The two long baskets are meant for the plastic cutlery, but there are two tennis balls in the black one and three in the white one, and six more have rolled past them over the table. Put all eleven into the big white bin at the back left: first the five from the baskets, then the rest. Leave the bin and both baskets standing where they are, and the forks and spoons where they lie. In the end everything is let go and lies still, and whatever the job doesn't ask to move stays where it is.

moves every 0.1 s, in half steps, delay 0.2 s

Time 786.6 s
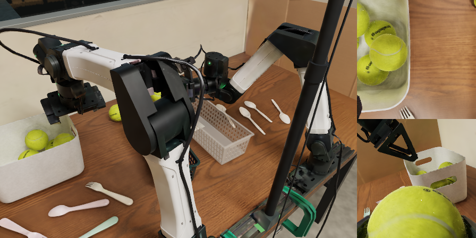C537 R485610426407499463464526590065 L433613402479585549586491551092

L610460537536500420500
L613458535529504418500
L615458535525508418500
L616458537516514416500
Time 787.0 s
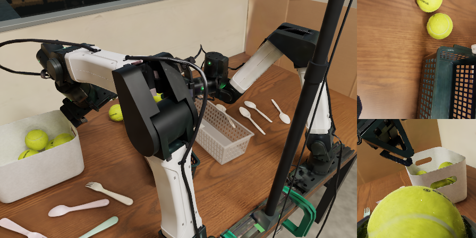C537 R485610426407499463464526590065 L448611408508577563574453548092

L615462539510516416500
L605462547506520424500
L600456546503520434500
L563460536506514456500
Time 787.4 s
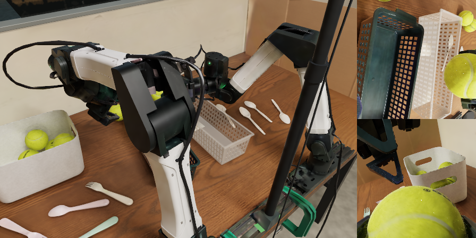C537 R485610426407499463464526590065 L467608411542565563550425543092

L527466524509506476500
L503474514508500487500
L498480511508498491500
L495484510506498494500
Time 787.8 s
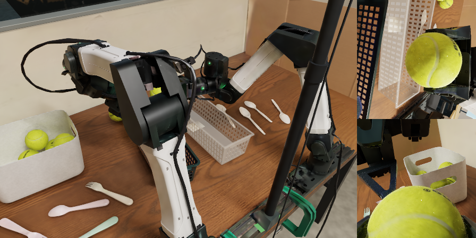C537 R485610426407499463464526590065 L477605415559555559537416540092

L494486508504500494500
L494490508
L498494505
hold
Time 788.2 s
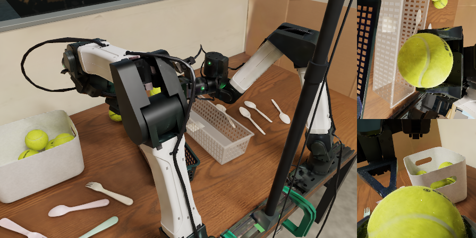C537 R485610426407499463464526590065 L477603416561552560535415539092

hold
hold
hold
hold
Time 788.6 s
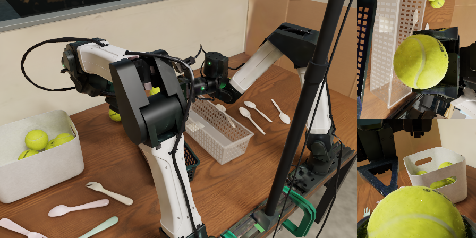C537 R485610426407499463464526590065 L477603417561551560534414538092

hold
L520516523
L541528545
L557542550495498498500
L563554538484496491500
L549552526482492491500
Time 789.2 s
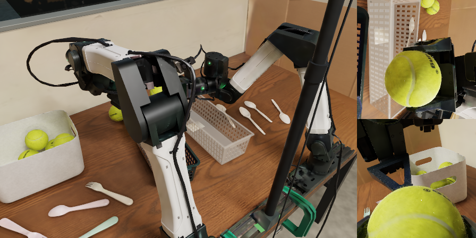C537 R485610426407499463464526590065 L479603423560549563538413531092

L539546521485492494500
L526538508486492496500
L516528497486494496500
L506522492487494498500
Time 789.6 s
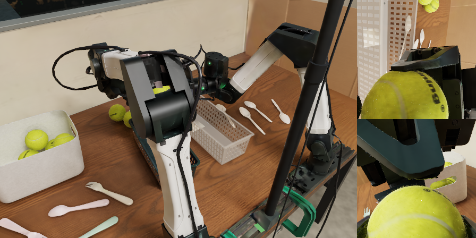C537 R485610426407499463464526590065 L487608430562548562535412533092

L504520492490496501500
L504520492492496501500
L504518492492496501500
L504516492494498500500
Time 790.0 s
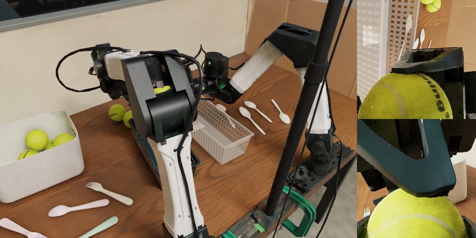C537 R485610426407499463464526590065 L488609430562549562534413535092

L503506497
hold
hold
L501496497
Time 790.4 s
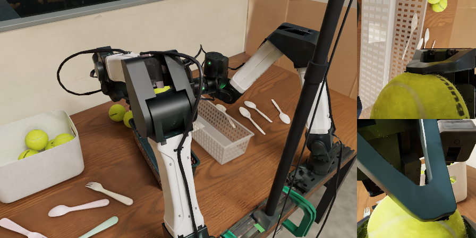C537 R485610426407499463464526590065 L488612429561551561533414539092

L499494498
L500492500
L500490500
L500492500
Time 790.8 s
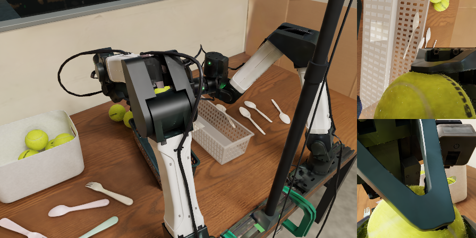C537 R485610426407499463464526590065 L489613429561551560533414539092

L500492500
L500492500
L500492500
L500494500
L500496500
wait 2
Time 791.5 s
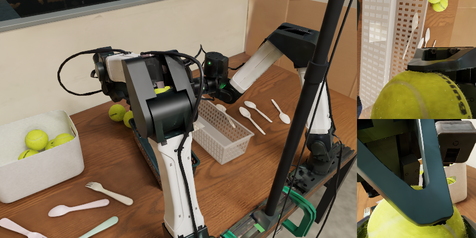C537 R485610426407499463464526590065 L489612429561551561533414539092

hold
L500498500501500502460
L500498500501500502460
L500498500501500502460
L500500500500500500460
L498500501500500500460
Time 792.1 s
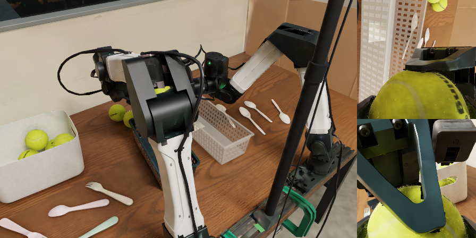C537 R485610426407499463464526590065 L489612429561551561533414539064

L500500500500500500460
R500500500500500500529
R500500500500500500529
R500500500500500500523
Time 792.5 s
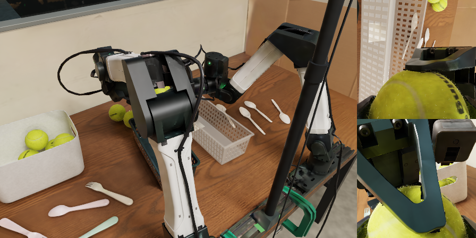C537 R485610426407499463464526590067 L489612429561551561533414539064

hold
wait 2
R536504526501508497500 L466484476501490504490
R574508549505518496500 L435468452501482508490
R598518589514536485500 L390466432500470525490
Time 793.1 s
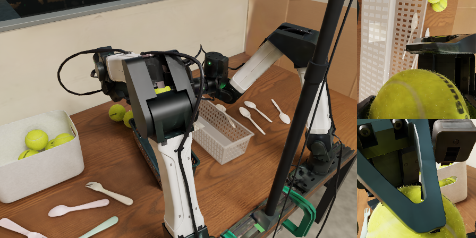C537 R486611426407499463464526590091 L489612429561551561533414539064

R603528617523548473500 L358474430501464540490
R592530629533552466500 L344498433493464555490
R582528635544552462500 L339514436485466560490
R573532640548548454500 L334520440474470568490
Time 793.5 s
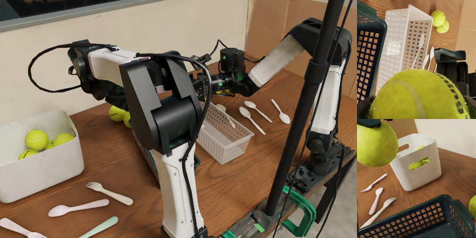C537 R501614438403513480484529594091 L472604419543556570538418543064

R567524648550542449500 L326510443470476574490
R564514656551534445500 L323508444462482574490
R566510657550528441500 L318522444452486569490
R569518658543522435500 L315538440442492564490
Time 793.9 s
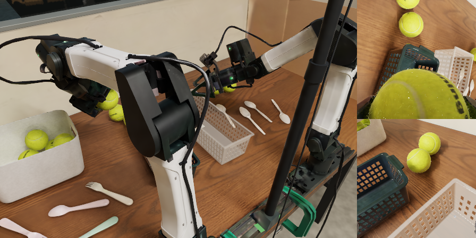C537 R515623457410544506515518597091 L448604409511573568553438558064

R576538660534516425500 L313540435436496562490
R583554664522510421500 L312544431433502559490
R589554668517504420500 L313550428432506555490
R588554666509496427500 L331586431431510545490
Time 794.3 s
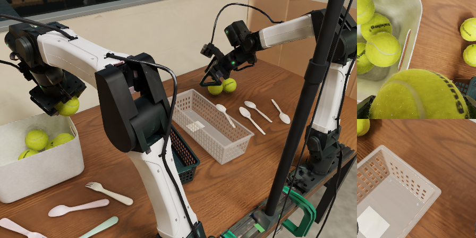C537 R526625478433571521527497596091 L422605401484586548565473571064

R588556660504492431500 L348620433428512537490
R575560639500490445500 L393648446429518522490
R564564620500488456500 L423656459432522512490
R543550576499490473500 L450640471448516503490
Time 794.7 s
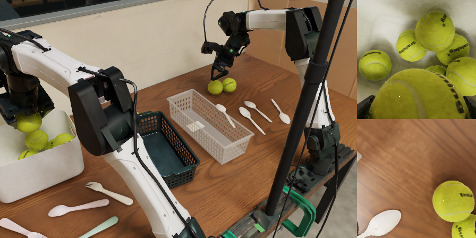C537 R539631501464591519524489596091 L399616393466592522571510569064

R526536544503494484500 L463624479463510498490
R517522520501496491500 L472602486475504496490
R510518511498498494500 L479592488482500496490
R510518509 L482568491487498498490
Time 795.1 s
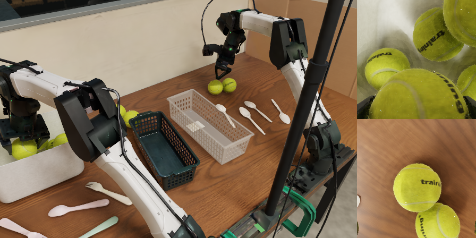C537 R545636512476595518518486597091 L392637389467594503577525558064

R510526509 L484546491491498499490
R510530505496502495500 L490536491491498499490
R510520503 L490536491491498499490
R507506502 L490536491491498499490
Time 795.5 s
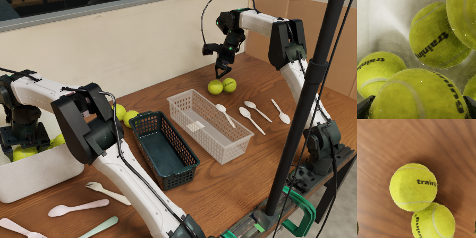C537 R545637513477596518517485597091 L391642389468595500578526557064

R503504501 L490536491493498498490
L491530492493498498490
L494516496
L496502499
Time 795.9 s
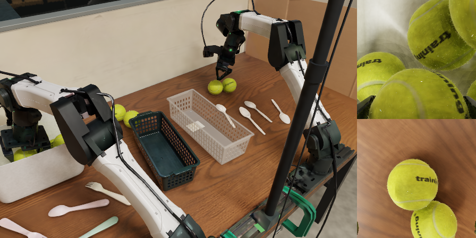C537 R546638513478596518517485597091 L391645389469595498578527556064

L497494499
L498494501500500500514
L500498500500500500514
L502500499500500500512
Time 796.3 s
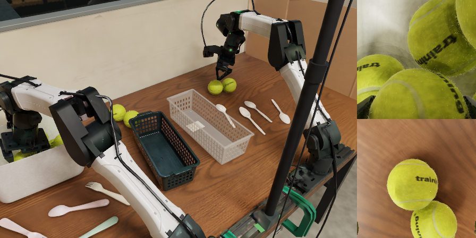C537 R546638513478596518517485597091 L390647388469595497578528556065

L504506499
L504506499
L504506499
L513468500504500501500
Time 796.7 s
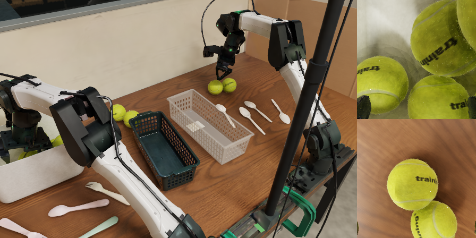C537 R546638513478596518517485597091 L390646389468595497578528556077

L520432502508502506500
L541388507521508506515
L556342515535512509515
L570318527546518512508
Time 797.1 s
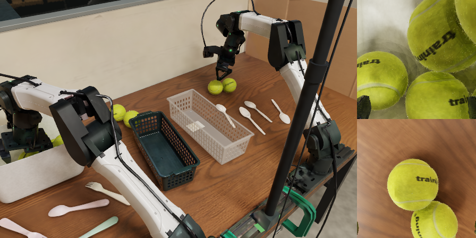C537 R546639513479596518517486597091 L392646387469595496578528556081

L581324534550522510500
L565386529537518502500
L544444525522514497500
L527488518511510494500
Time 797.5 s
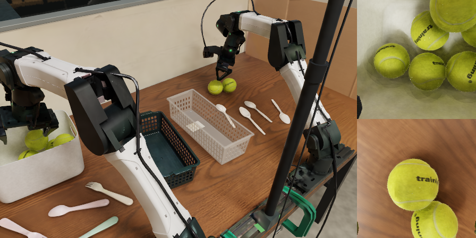C537 R546639513479596518517486597091 L399620389462591515579523556092

L522500514506508494500
L518496511505506496500
L517492511506506498500
L514490510506504498500
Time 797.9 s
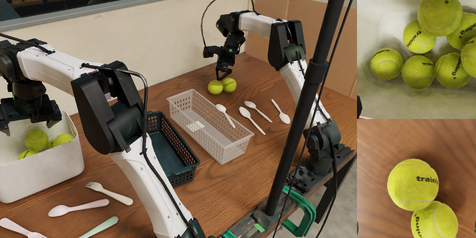C537 R546639513479596518517486597091 L402617390464591521581520555092

L509486508
L503482503
L502484499
L499488498
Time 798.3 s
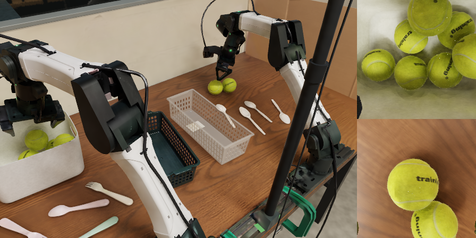C537 R546639513479596518517486597091 L404618391466591523583517554092

L499494498
hold
hold
hold
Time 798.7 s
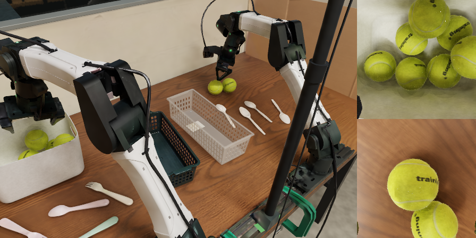C537 R546639513479596518517486597091 L404616392465591524582517554092

L524500532502502499500
L549498564506506498500
L578494600509506497500
L591490613513502495500
L592488616517496494500
L590486615519492494500
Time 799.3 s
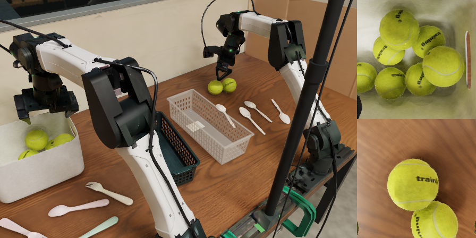C537 R546639513479596518518486597091 L413616403468590529586515548092

L584484617520488491500
L582482622522484490500
L575502629521482487500
L575534629517480482500
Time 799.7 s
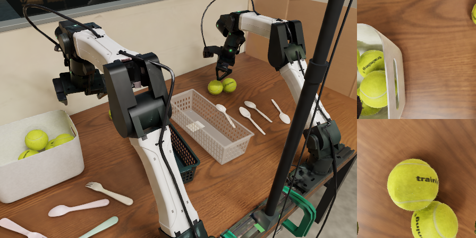C537 R546639513479596518518486597091 L431612424471587539588508547092

L561578623512478479500
L546602617512476479500
L518624595509472482500
L498636575507468483500
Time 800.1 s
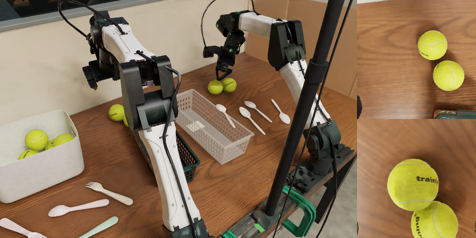C537 R546639513479596518518486597091 L446613445476584549587496550092

L483634550503468484500
L480640528497470484500
L484616508490478489500
L490588497487484492500
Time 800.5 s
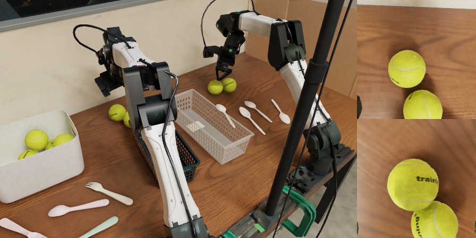C537 R546639513479596518518486597091 L448627459476580555581485557092

L492560494490490497500
L490548495491492499500
L491548492491492499500
L491546492491492499500
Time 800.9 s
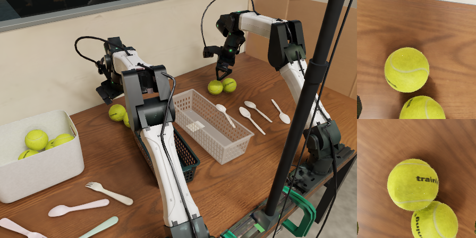C537 R546639513479596518518486597091 L447634460477582553577482561092

L494544494491494499500
L494538496493496498500
L497522497
L499506498
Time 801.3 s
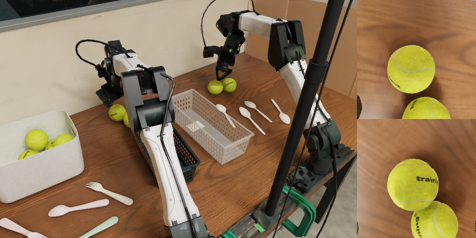C537 R546639513479596518518486597091 L446638460475583550575484564092

L499496498
L499496498
L500492500
L499492503
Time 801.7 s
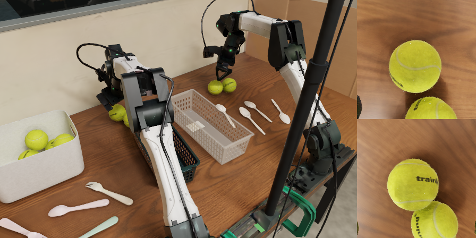C537 R546639513479596518518486597091 L446641459476584548575485565092

L499490503
L499490503
L499492503
L499492503
L499492503
L499492503
L499492503
L499492503
L499492503
L501492502
L501492502
R494534502 L488520521505500502500
R487570506 L474548543508500504500
R487588500 L474574547506502504500
R487586500 L482604534500502500500
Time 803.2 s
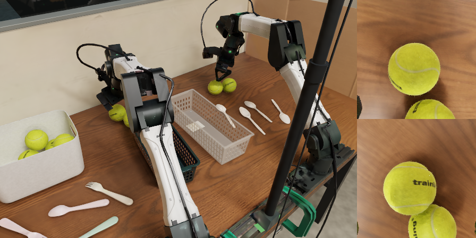C537 R545642514478596519518484597091 L445640461474582551575484564092

R489574499 L489604517490502497500
R487562500 L490586514486502496500
R489536498 L491552510490502497500
R490516495 L492530507
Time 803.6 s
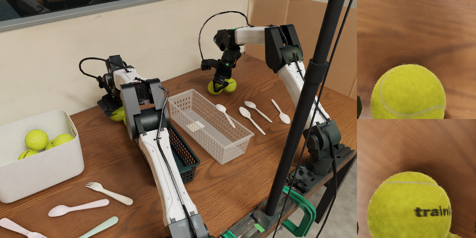C537 R545656516478596519519485597091 L443653467474582551575483564092

R490504495 L496518499
R490500495 L497516497
R492500496 L498522494
R497500497 L498522494
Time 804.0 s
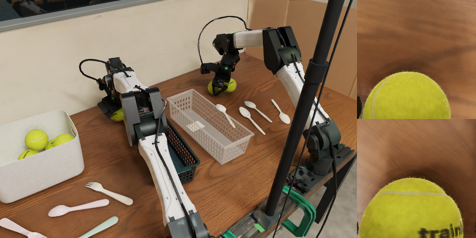C537 R544659516479596518519486597091 L442655469475582551575484564092

L498522494
L498520494
L499514496
L499506496
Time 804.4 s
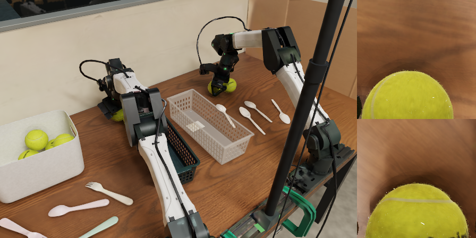C537 R543659515479596518518486597091 L442657469475583550575484564092

hold
hold
hold
hold
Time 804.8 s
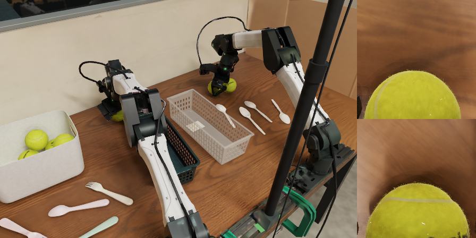C537 R543659515479596518518486597091 L442657468475583549575485564092

hold
hold
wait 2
L499494503
L499494503
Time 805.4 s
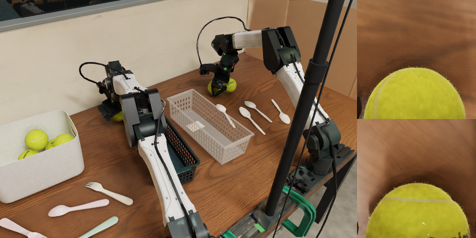C537 R543659515479596518518486597091 L442659468475584549575485564092

L499494503
L499494503
L499494503
L499494503
L499494503
R500498500500500500460 L499494503500500500460
R500498500500500500460 L499494503500500500460
R500498500500500500460 L499496504503500501460
R500498500498498501460 L501506502500500500460
